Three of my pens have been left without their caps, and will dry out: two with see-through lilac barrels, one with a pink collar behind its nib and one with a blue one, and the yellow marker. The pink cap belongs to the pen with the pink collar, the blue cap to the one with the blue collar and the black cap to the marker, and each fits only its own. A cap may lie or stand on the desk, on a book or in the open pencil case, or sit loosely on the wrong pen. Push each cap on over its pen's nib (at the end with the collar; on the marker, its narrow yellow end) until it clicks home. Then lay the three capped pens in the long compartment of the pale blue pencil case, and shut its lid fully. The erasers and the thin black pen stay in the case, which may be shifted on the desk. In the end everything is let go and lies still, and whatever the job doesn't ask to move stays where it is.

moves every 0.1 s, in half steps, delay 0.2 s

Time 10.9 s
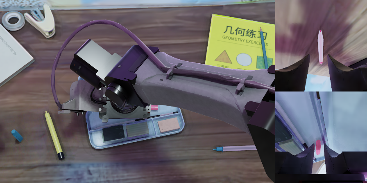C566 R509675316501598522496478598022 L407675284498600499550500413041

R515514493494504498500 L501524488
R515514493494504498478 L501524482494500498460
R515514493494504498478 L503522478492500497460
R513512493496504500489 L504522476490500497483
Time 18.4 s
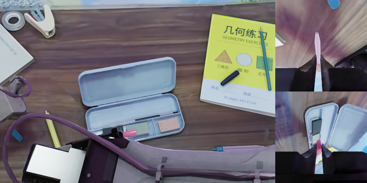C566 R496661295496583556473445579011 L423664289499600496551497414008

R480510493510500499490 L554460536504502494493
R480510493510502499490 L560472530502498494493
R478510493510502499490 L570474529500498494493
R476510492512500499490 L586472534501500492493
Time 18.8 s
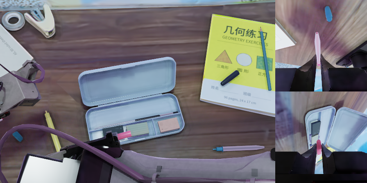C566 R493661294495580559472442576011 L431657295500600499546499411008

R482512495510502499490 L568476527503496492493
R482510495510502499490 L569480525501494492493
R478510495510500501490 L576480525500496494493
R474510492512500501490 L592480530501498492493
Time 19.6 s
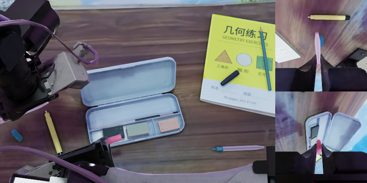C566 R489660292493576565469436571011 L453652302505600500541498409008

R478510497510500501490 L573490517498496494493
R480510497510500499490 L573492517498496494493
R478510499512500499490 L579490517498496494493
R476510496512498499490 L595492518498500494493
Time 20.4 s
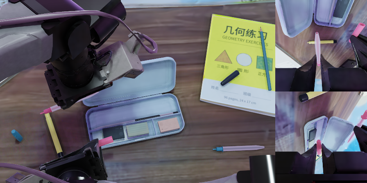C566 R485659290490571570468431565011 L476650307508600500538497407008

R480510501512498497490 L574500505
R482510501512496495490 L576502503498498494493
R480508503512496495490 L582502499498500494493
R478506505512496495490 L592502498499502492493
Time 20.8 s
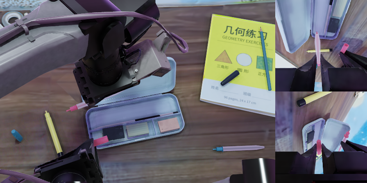C566 R483659290489568573468428562011 L488650308510600501536497407008

R480508503510496497490 L576506495
R482508505510496497490 L561508486498498496493
R484510503510496495490 L551508481498498496493
R488510503510498495490 L549508479498500496493
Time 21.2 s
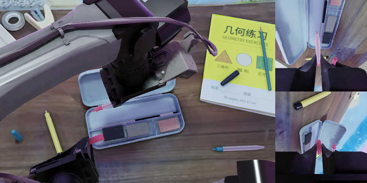C566 R480658291487565575467426559011 L500651308513599501533496406008

R488512503508498495490 L545508483
R488512501508498495490 L541508489500498494493
R488512501508498495490 L537506490
R488512501506498496490 L535506492498498496493
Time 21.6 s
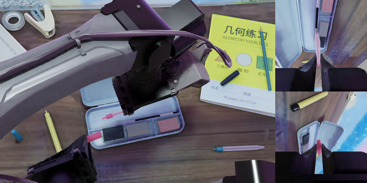C566 R480657292486563576466425556011 L505652304514599500532496405008

R488512499506500496490 L526506494
R490512501506500496490 L524506496
R492512501504500496490 L518504495
R494514500504500496490 L516502497
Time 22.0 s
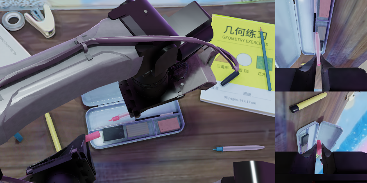C566 R479657292486562577466424555011 L507652304515599501531496405008

R492516499504500496490 L516502497
R494514500 L516502497
R496506500 L512502499
L506502498
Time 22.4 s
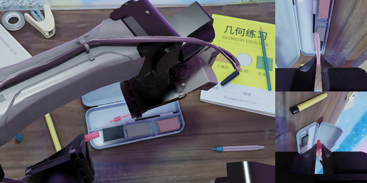C566 R478659292487561578464424554011 L508652303515599500532495405008

R496498500
hold
hold
hold
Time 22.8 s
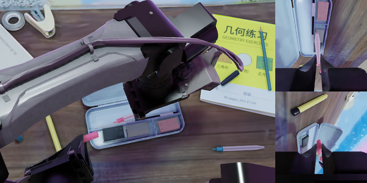C566 R478659292487561578465423554011 L509652303516599500533495406008

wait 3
R502500500 L502502496
R504500500 L503504490
R504500500 L503506488
R506500500 L501506488
R510500503 L497506492
R514498503 L492508495
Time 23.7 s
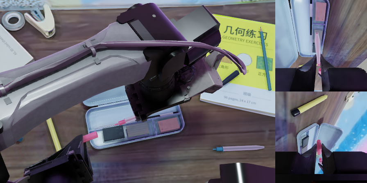C566 R478659292487561578465423554011 L510652302516599500532495405008

R516498503 L490508495
R520498503 L488508495
R522498505 L488506495
R524498506 L488504495
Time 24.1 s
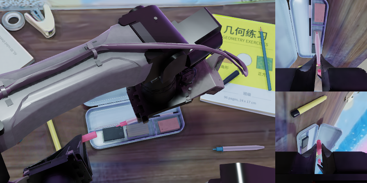C566 R477659292486561578465423553011 L510653302516599500532495405008

R526496506 L486502495
R526494506 L488496497
R526490508 L492490499
R526488508 L494486502504500496493
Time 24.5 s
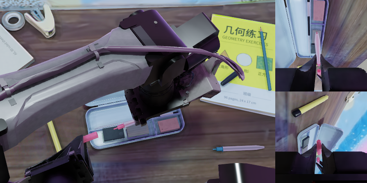C566 R478660292487561578464423553011 L509655301514599498532494406008

R526484508 L494484502
R526482508 L494482502504500494493
R522482505 L494480502504500494493
R520484505 L494482502
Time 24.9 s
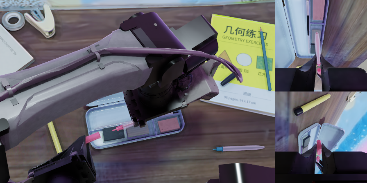C566 R479660292487561578463424553011 L509656300514599498532494406008

R520486505 L498488502
R520486505
R520486505 L498504502
R516488505 L496504502
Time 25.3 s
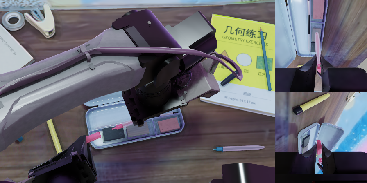C566 R480660292486561578463423553011 L509653300516599500532495405008

R512496505 L496504500
R510500507 L496504500
R506498504 L496502502
R502498504 L496502502
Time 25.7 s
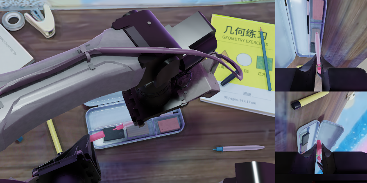C566 R481658292486561578464424553011 L509653300517599500532494406008

L498502502
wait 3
R506498502 L492502497
R514496505 L486504495
R516496505 L484504495
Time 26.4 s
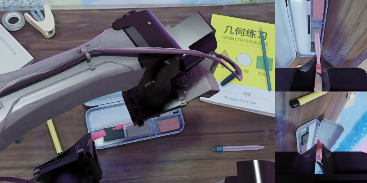C566 R482658293486561578464424553011 L508653300516599500532495405008

R518496507 L484502497
R516498507 L484502497
R516498507502498494490 L486504499
R518496507502498494490 L482504497
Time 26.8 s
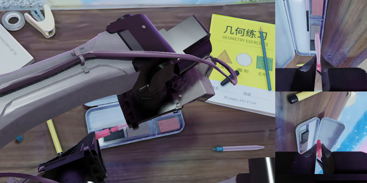C566 R484658293485562577466423555011 L506654299516599500532495405008

R516498507502498494490 L486504499
R514498507504496494490 L486504499
R516496507504498494490 L484504499
R514494507504498494490 L484504499
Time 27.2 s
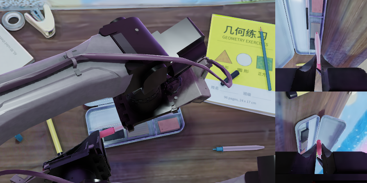C566 R486658294485562577466424555011 L505654298517599501532496405008

R514494507504500494490 L484504499
R514496507504500496490 L484506501
R511496509504502496490 L486506501
R511496509504502494490 L484506501
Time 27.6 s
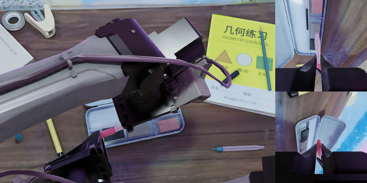C566 R486657294484562577465424555011 L505654298518598501531495405008

R511496509504502494490 L484506501
R509496509506502496490 L486506501
R509494509506502496490 L488506499
R511496509506504496490 L488506499
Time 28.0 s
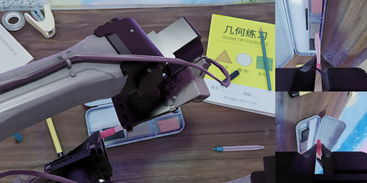C566 R486658294484563576464424555011 L505654298519598500532494405008

R511496509506504496490 L490506499
R509496509506504498490 L490506499
R509496509506504498490 L490506499
R511496509506504496490 L490506499
R509496509506502496490 L490506499
R510496507506502498490 L490506501
R510496507506502498490 L490506501
R510496507504504496490 L490504499
R510496507504504496490 L490504499
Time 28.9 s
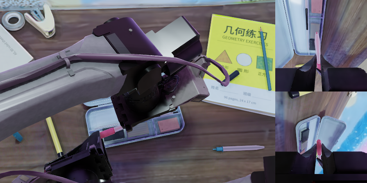C566 R486658294484562576465424555011 L505654298519598500532494405008

R510494507504504496490 L490504499
R508494507504504498490 L490506499
R513494509504504498490 L484506499
R519492511504504498490 L478508497500500506494
R521492511504504496490 L474508496500500506494
R523492514504504496490 L472508496499500508494
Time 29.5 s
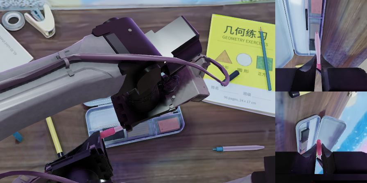C566 R486658294484563576464424555011 L505654298521598500531494405008

R523494514506504496490 L472510496499500510494
R523496514506504496490 L472514496499500512493
R515498513506506494490 L480512501499500512493
R507500511506506494490 L486510503499500514493
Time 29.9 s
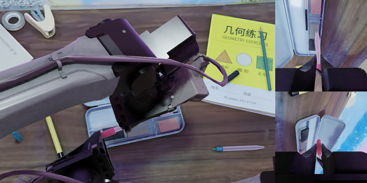C566 R486657293482563576465424555011 L505653298523597501531493405008

R501500508506506494490 L492510505499500512494
R501502508506506494490 L494510506499500512494
R496506506506506494490 L500512506499498512494
R492510503504506494490 L505514508499498512494
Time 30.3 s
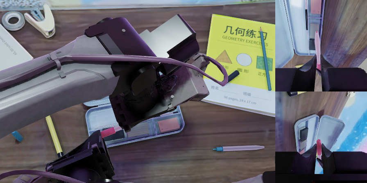C566 R486656294482562576465424554011 L505652298523597501531494405008

R486514501504504494490 L509516511499498512493
R486518501504504494490 L509518511499498510493
R488518499502502494490 L509518509499498508493
R488516497502500494490 L510514507502498506493
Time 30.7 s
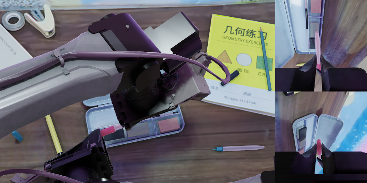C566 R486655294484561577467423554011 L505652298520598500530494405008

R488516497 L509514509502496506493
R488516497 L510514507502496506493
R488516497 L510514507502496506493
R488514497 L510512507
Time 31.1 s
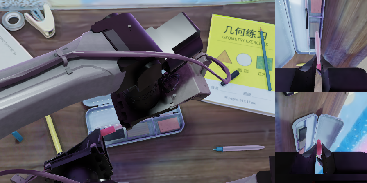C566 R486656294485561578466423554011 L505652299519598500530494405008

R488506495 L510506505
R488498495 L510500505
R490496495 L510498503
R490498495 L510498503
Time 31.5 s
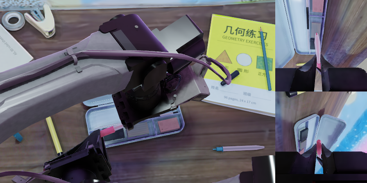C566 R486658295487560579464423553011 L504654299516599500532495406008

R490498495 L508500503
R492498495 L506500500
R492498495 L506500500
R494498496 L506498500
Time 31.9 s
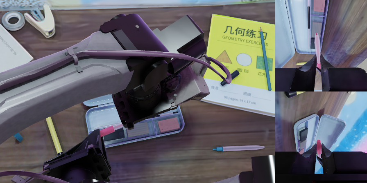C566 R486658295488560579464423553011 L504654299515599500533495406008

R494498496 L506498500
R494498496 L506498500
R494498498 L506500500
R496500498 L506500500
R496500498 L504500500
R496500498 L504500500
R496500498 L504500500
R496500500
R496500500
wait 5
R498498498500500500519
R498498498500500500519
R498500498500500500515
R510512497 L491494491
R512514497 L493492491
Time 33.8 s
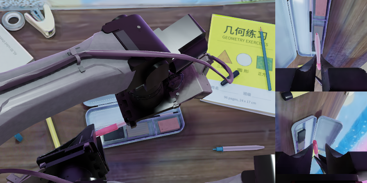C566 R484656295486560579465423553029 L506655301517599502532496405008

R512512497 L493492491
R518496477 L496492494
R521478455 L498492496
R524468435487504507500 L504496506502500502493
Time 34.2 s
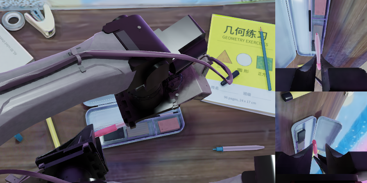C566 R485656294487561578463424553029 L505655300516599501532496405008

R521456429475510520500 L509498519504502504493
R516450437470514530500 L512502525506502506493
R526464440464516536506 L510516529505504510493
R542486441458514533506 L508522533507506515493
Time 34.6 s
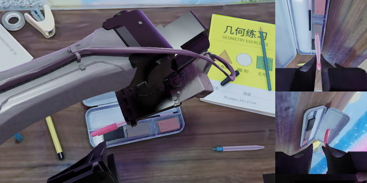C566 R491653284491566575459429558029 L507652301516599501532496405008

R552504447458512525500 L506520530507506513493
R571524457459512515500 L508518533509506513493
R581538463459510511500 L506516532509506513493
R586542466459510511500 L508516533509506513493
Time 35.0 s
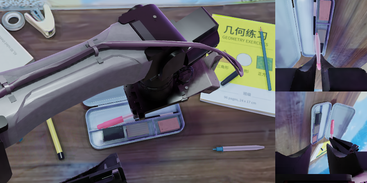C566 R497650277485576564472435571034 L509654305512599502530499405008

R560528474467508512500 L502518524507506511493
R559528484467508512505 L502518524507506511493
R569534495467510510505 L502518526507506513493
R588538500465510508500 L504520530507506513493
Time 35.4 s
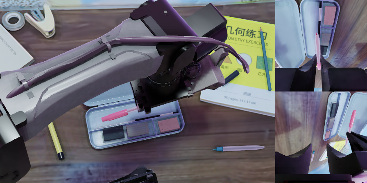C566 R508655273482583552476445580036 L510655308509600504529501404008

R564528496471506508500 L502520524507504513493
R562526500469504508500 L498522524507506513493
R568528507469502508500 L496522526507506513493
R583530514468502506500 L496524526507506513493
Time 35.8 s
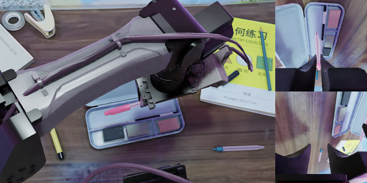C566 R520658275480588543483454587039 L512656311506600506527504404008

R558522504472498506500 L495524522507506513493
R554518508472496506500 L491526521507506513493
R561518514470496506500 L487526521507506513493
R573516521470496506500 L485528521507506515493
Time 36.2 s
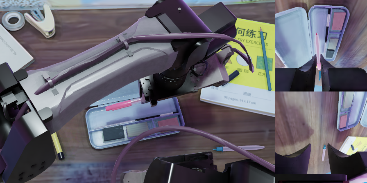C566 R531661279479592533489464593039 L512658313503600508525507403008

R553514510474490506500 L483528517505504514493
R540510505476486506500 L483530515505504512493
R532508502478486507500 L481528513505504512493
R528504504479488509500 L479528511505504512493
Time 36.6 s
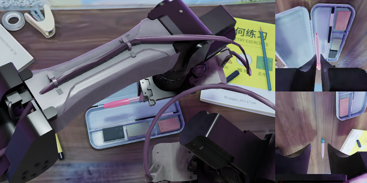C566 R542661286478594526494473596039 L512659315500600510523510403008

R518500503481488509500 L476530506503504512493
R512498503485488511500 L478526507503502510493
R504494502487490511500 L480518505503502510493
R500490504489492511500 L482512505503502508493
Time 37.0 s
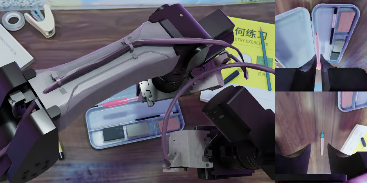C566 R548662288479596518494480598039 L511662315498599511521511403008

R498488504491494511500 L482510507503502508493
R495486508491494511500 L482512507503502508493
R497488508491494511500 L482510505503502508493
R494488506493496512500 L482510505503502508493
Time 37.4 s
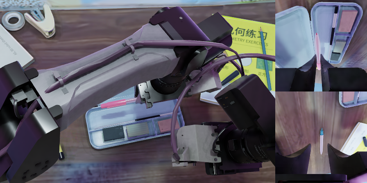C566 R551662289478596515493483598039 L510663315497599511521511403008

R488490501495496512500 L484510505504502506493
R486490499495496512500 L486508505504502506493
R486490499495498510500 L484506505504502506493
R488490499497498510500 L486504505504502506493
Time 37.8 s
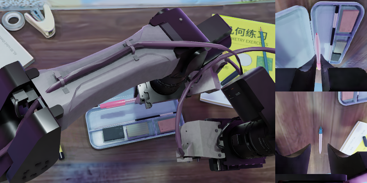C566 R551662290477596513492485598039 L510664315496599511521512403008

R488490499497498510500 L488500505
R490492499497498508500 L494496506
R492494497498498506500 L496496504
R494496498 L498494502
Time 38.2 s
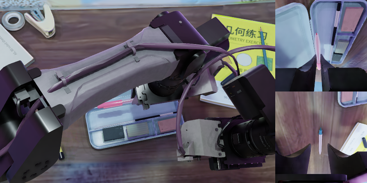C566 R550661290474596512491486599039 L508665315493599512519513403008

L500492502
L500492502
L502492502
L502492500
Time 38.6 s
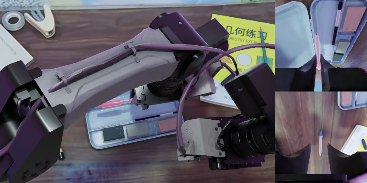C566 R550661290472596511491486599039 L508665315493599512519513403008

L502494500
L500498500
hold
hold
